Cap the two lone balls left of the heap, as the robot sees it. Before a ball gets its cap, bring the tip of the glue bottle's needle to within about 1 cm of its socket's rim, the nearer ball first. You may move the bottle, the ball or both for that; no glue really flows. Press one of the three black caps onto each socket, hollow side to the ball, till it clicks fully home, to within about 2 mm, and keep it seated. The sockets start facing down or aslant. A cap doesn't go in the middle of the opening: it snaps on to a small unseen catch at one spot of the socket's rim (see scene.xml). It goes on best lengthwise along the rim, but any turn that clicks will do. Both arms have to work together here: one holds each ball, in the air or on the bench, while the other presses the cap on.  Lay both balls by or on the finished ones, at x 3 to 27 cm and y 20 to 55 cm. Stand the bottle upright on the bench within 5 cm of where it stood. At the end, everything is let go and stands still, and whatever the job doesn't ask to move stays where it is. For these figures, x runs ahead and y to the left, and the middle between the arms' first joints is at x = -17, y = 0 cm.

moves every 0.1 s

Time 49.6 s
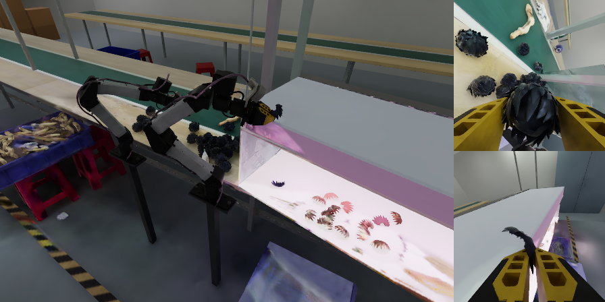C537 R541595426597519483481508402006 L449655550580553528555417499062

R509477545485477498500 L479492515478493482490
R505484546486477499500 L479492514478493482490
R501491546487477500500 L479493514478493482490
R497498547488476501500 L478492513479493482490
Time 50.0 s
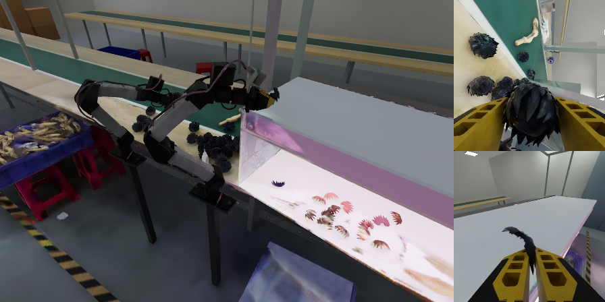C537 R541589444598515511512496401006 L441654560583546531540412524062

R495500547488476501500 L477492513479493482490
R493502548488476499500 L477492512480494482490
R492503550488475498500 L478492511481495482490
R492506554488475496500 L483493504485498485490
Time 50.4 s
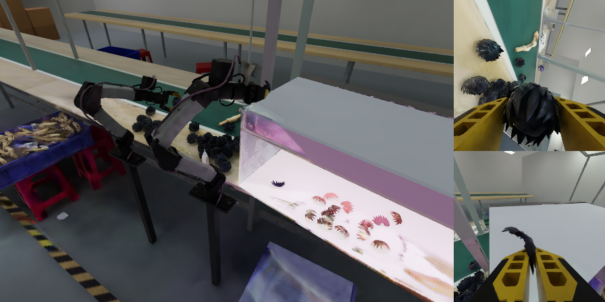C537 R538589461590517539542486410006 L432653568585540535522413545062

R494506557488475495500 L488494499488500487490
R493510562490475494500 L495494493493503490490
R493513565491476493500 L499495490496504493490
R489519566492477494500 L500496489498505495490
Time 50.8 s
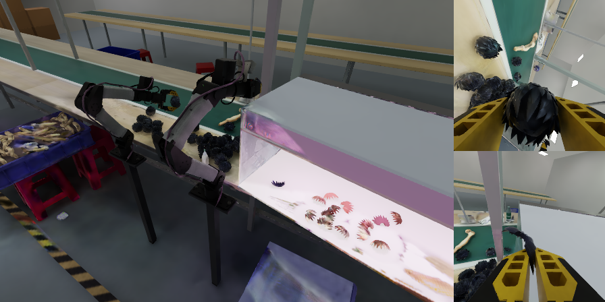C537 R534592478577520560564477426006 L430652569586537535515416552062

R487520564493478493500 L500497490500504496490
R483523560494480493500 L500497491500504497490
R481525558494481493500 L499498491500504497490
R476527555495481492500 L500498492500504497490
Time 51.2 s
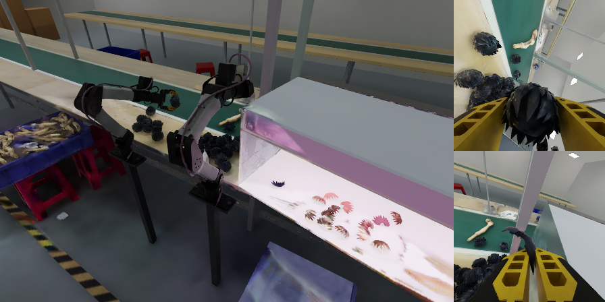C537 R526603500558526577580467451006 L430651568588535533514416552062

R474528553495481492500 L500500495
R471531550496482491500 L500501498
R468531549496482491500
R465534546497481491500
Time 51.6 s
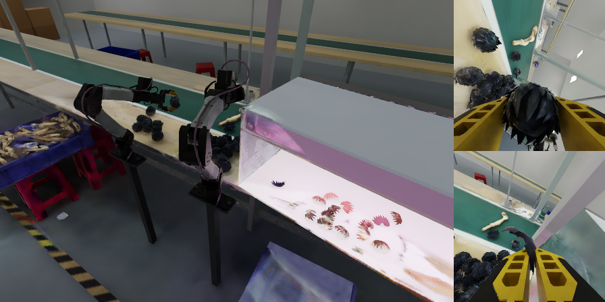C537 R516616517542531585587458473006 L430651567589533531514415551062

R463533541498481491500
R459534537499480490500
R455534535500479490500
R452536533500478490500
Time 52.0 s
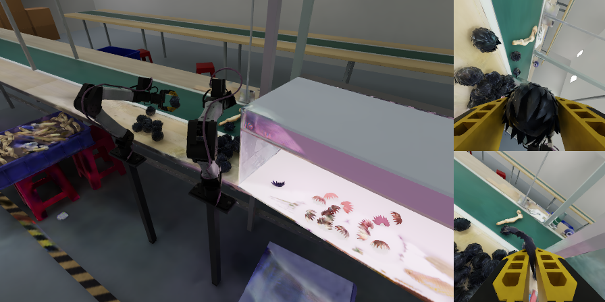C537 R502630527526535590587451494006 L430651567589533530514415551062

R451536530501478490500
R450536527502477490500
R449537524504477489500
R449538521505478489500
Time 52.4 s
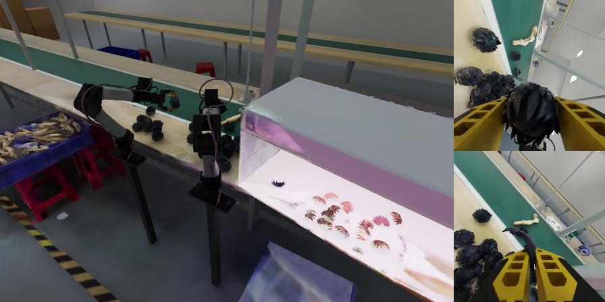C537 R489643534511537592582444513006 L430651567589533531514415551062

R448538518505478489500
R448537514506478489500
R448536511507478489500
R447537506508478488500
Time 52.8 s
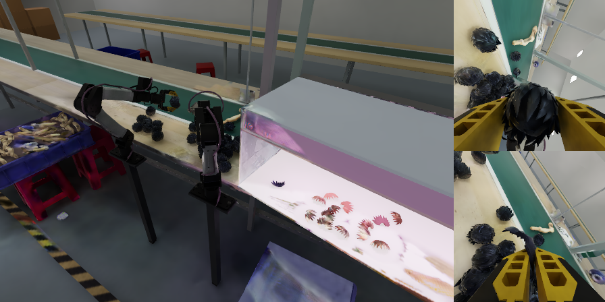C537 R471662538492539592569436534006 L430651567589533531514415551062

R446536502509478488500
R445534497511478487500
R445531495512478486500
R446530491512477485500
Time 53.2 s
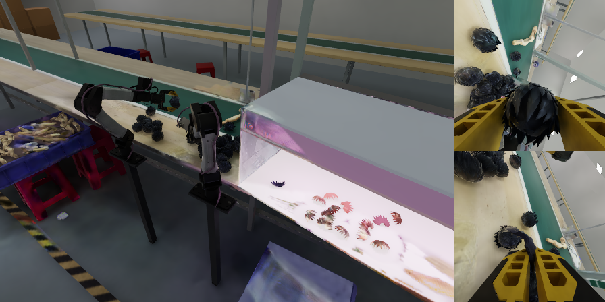C537 R454678537476540588549427547006 L430651567589533531514415551062

R447530489513477485500
R453530487513479486500
R459532486512480487500
R472526488511485490500
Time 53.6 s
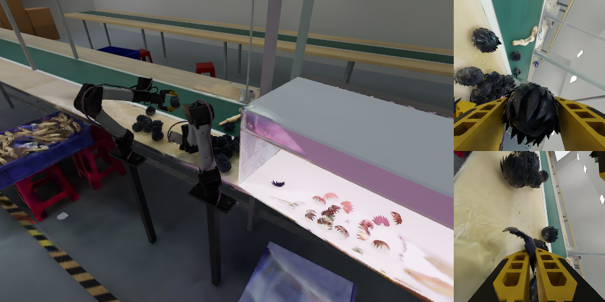C537 R439693533463540584527418551006 L430651567589533531514415551062

R483519491510489494500
R492510493509494498500
R497506493507496500500
R500505492505497500500
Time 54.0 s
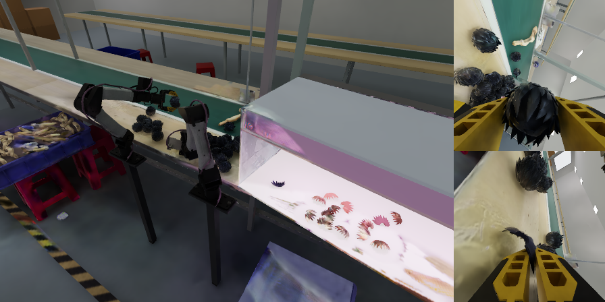C537 R437698533460537584521414547006 L430651567589533531514415551062

R502507491503497500500
R502509491
R503510491
R501509490499497499500
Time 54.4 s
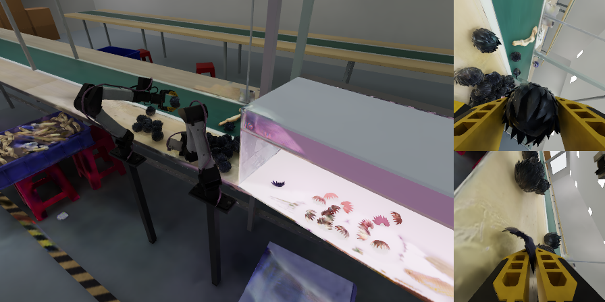C537 R437698532459532585522413543006 L430651567589533531514415551062

R501510490498497499500
R501510490497498499500
R501510490497498499500
R502510491497498499500
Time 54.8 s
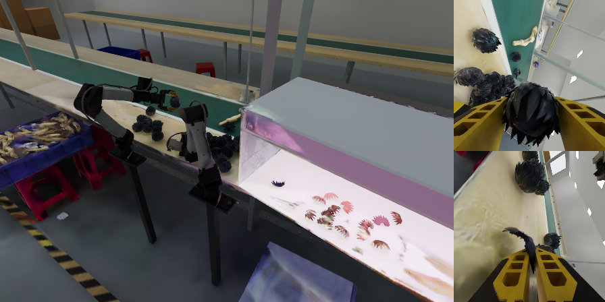C537 R437697532459532585522412543006 L430651567589533531514415551062

R502510492497498498500
R501509494497499498500
R501509495497499498500
R501509496497499498500
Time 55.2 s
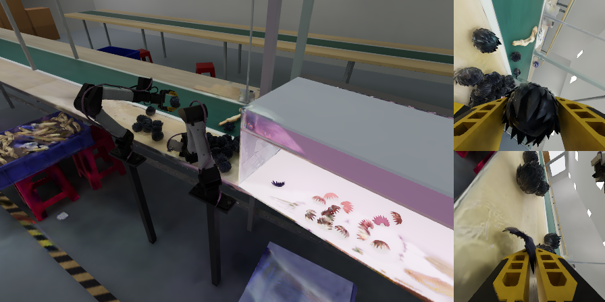C537 R437698531458531585522412543006 L430652567589533531514415551062

R501509496497500498500
R501508496497500498500
R501508496497500498500
R502508497497500498500
R502508497497500498500
R502507498497500499500
R501507498497500499500
R501507498497500499500
R500506498497500499500
R501505498
R501505498
R501505498
R501505498
R501504498
R501504499
R501504499
R501504499
R500504499
R500503499
R500503499
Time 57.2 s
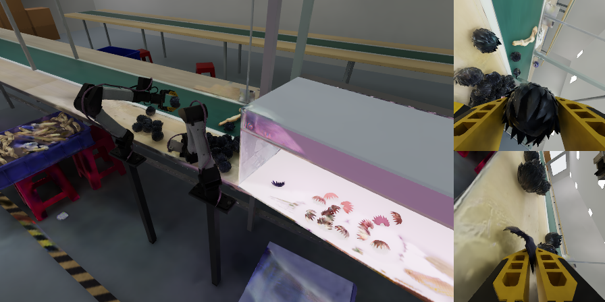C537 R438698531458532585522413544006 L430652567589533531514415551062

R501503499
R501503499
R500502499
hold
hold
R500502499
R500502499
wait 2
R501502499499500499514
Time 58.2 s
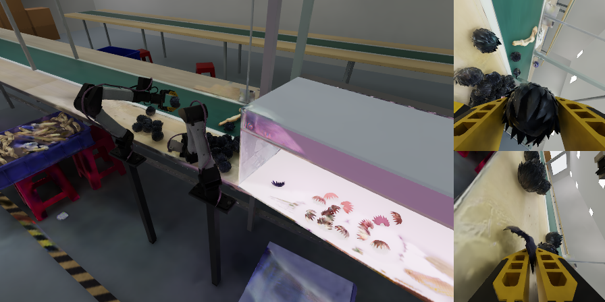C537 R438699531459534585522413545008 L430652567589533531514415551062

R501502499499500498514
R500499498498499499509
R500499497496499499500
R502499496495499499500
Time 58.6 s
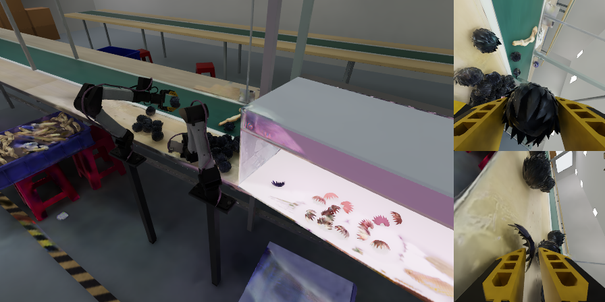C537 R439700530459538583518414548018 L430652567589533531514415551062

R503500495494500499500
R505499495494500499500
R506499495494501499500
R506499495494501499500
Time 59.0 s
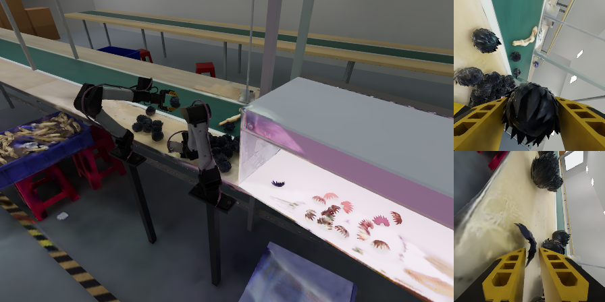C537 R439701527459545579513417554019 L430652567589533531514415551062

R507499496495502500500
R507499498495502499500
R507499499494502499500
R508499499494502498500
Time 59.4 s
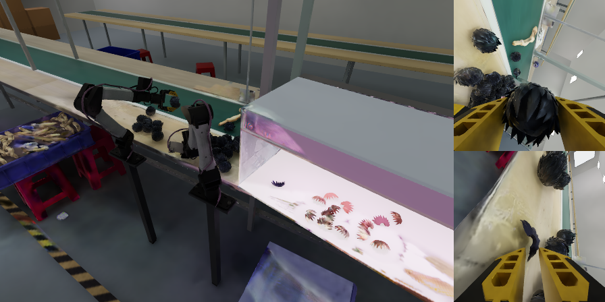C537 R440701525460552575510421560019 L430652567589533531514415551062

R508499500494503498500
R508498500494503498505
R509498500494503498505
R510498499494503498505
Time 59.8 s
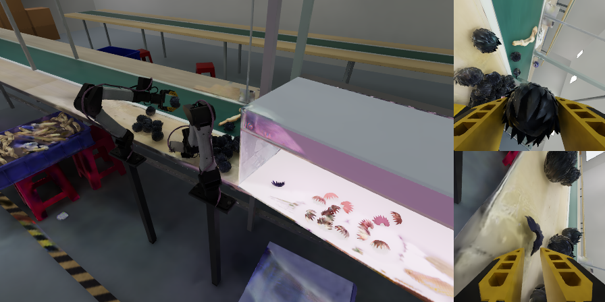C537 R442702523462559571508426566023 L430652567589533531514415551062

R510499498494503497500
R510498498493503497500
R511498498493503496500
R511498498492503496500
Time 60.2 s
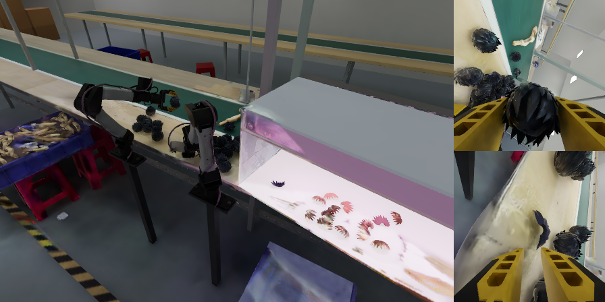C537 R444703521465568565504432573025 L430652567589533531514415551062

R511496499493503496500
R511493499493505498500
R510490500494506499500
R508485502494511503500
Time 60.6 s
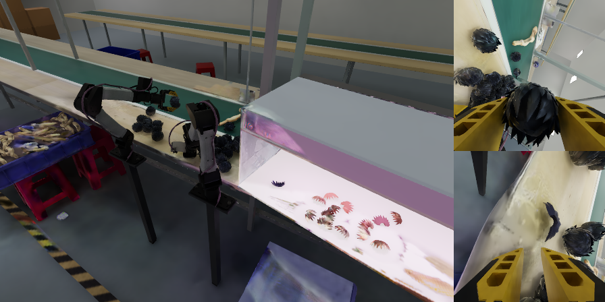C537 R446704517469576557502440580025 L430652567589533531514415551062

R506480506495516506500
R503477512496522510500
R499475517498526512500
R496473524500528513500
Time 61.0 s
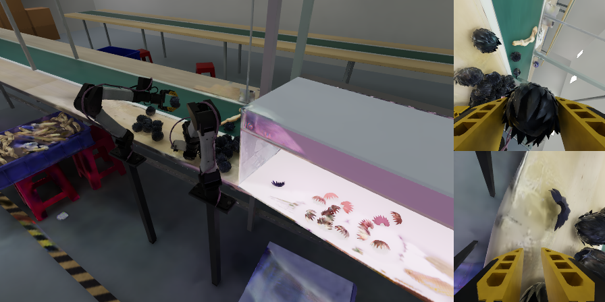C537 R449705513475584548515454588025 L430652567589533531514415551062

R492472528501529514500
R489471532503529514506
R486470536505530515506
R484469538506530515514
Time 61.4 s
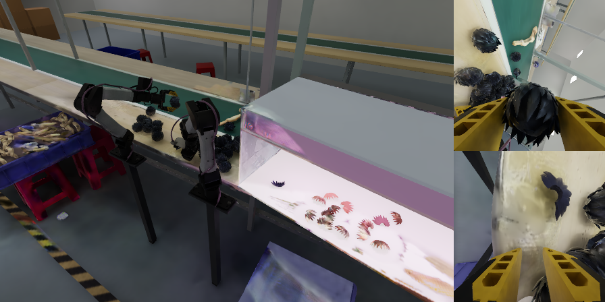C537 R451705512485591539541470586033 L430652567589533531514415551062

R482468538507530516511
R480467539508530516514
R479467541509530516508
R478466543510531516515
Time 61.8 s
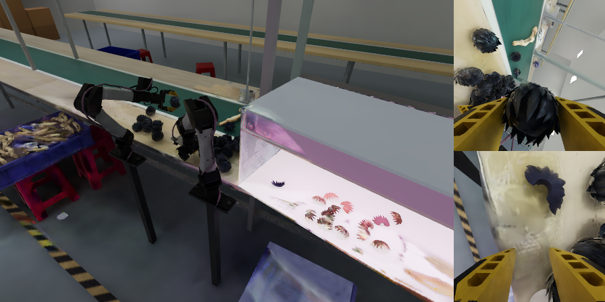C537 R450705511491595531563481575051 L430652567589533531514415551062

R478467545511531515511
R477467546513532514514
R477468546513532514509
R477470545514532513513
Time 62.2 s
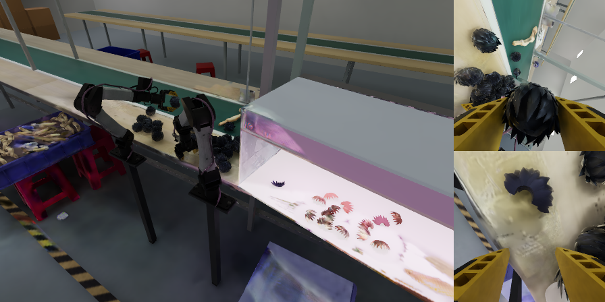C537 R448704511498597524582488557069 L430652567589533531514415551062

R477471544514532513509
R476471543514532513510
R476472543514532513506
R475473543514532512500
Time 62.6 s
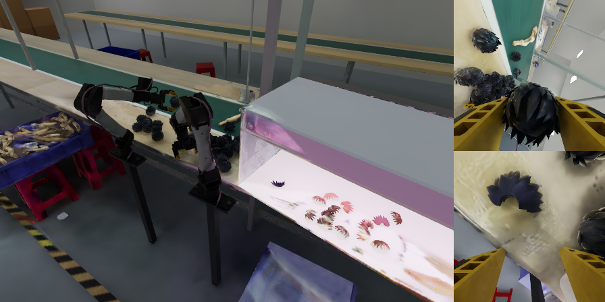C537 R447704511503598518594491533081 L430652567589533531514415551062

R475474542514532512500
R474475541514531511500
R475476541515530511500
R476477541516526510500
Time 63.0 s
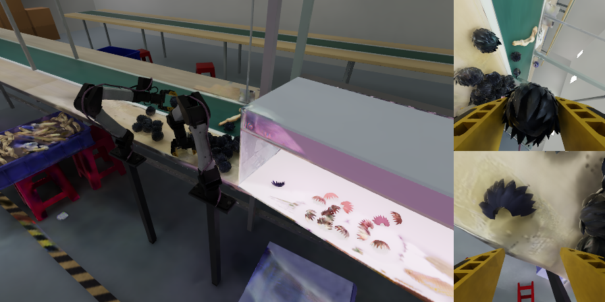C537 R445703511507599512599492510081 L430652567589533531514415551062

R477479541517521510500
R478479542519514509500
R478479543520509509500
R477479545521506509500
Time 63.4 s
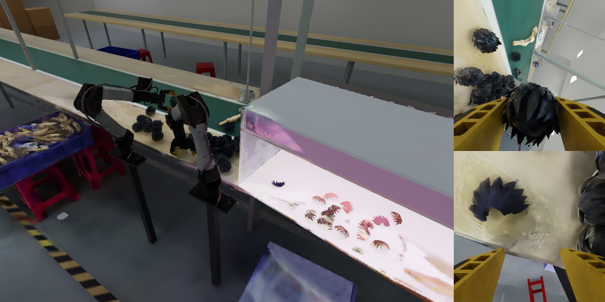C537 R445703509510599508599491496081 L430652567589533531514415551062

R477479546521504509500
R477479547522504509500
R478481544521503509500
R481486537518502508500
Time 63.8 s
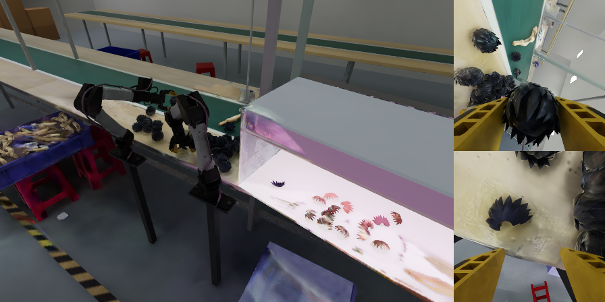C537 R443700514509599514599492492081 L430652567589533531514415551062

R484489530514501508500
R486490525512500507500
R488492520510499506500
R491493516508499505500
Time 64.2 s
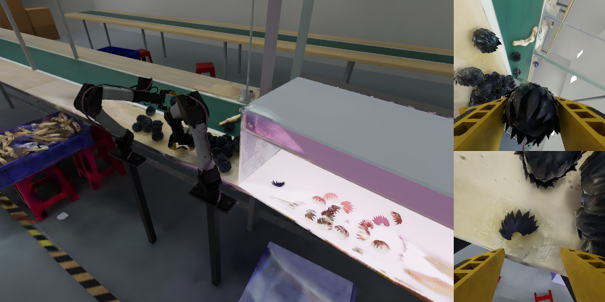C537 R441699518506598521600496491081 L430652567589533531514415551062

R493494512506499504500
R495495507504499503500
R498496504
R499498501
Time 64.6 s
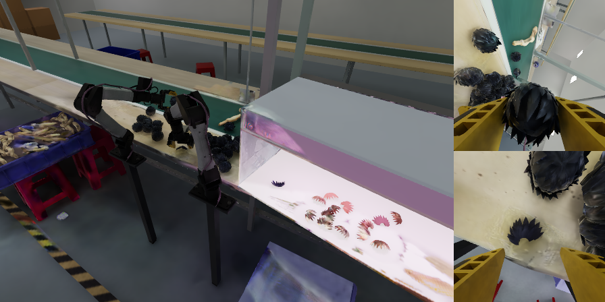C537 R439698521502597526600500491081 L430652567589533531514415551062

hold
R501502498
R501502498
R501502497
